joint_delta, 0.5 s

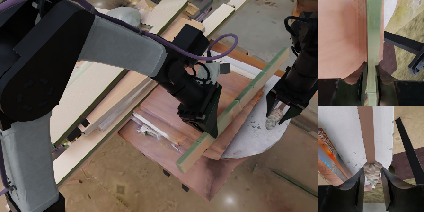R joints 1 111 69 -47 -2 37, 316 -220 -4, 2 3 -100, -60 -80 -3, 28. L joints -36 110 64 -19 34 -15, 243 -57 19, -6 -66 -75, -47 -64 60, 14. Camera -79 5 551, 58 10 -81, 11 -99 -5

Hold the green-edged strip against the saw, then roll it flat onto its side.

R505503485577512522472 L548557475616657446486
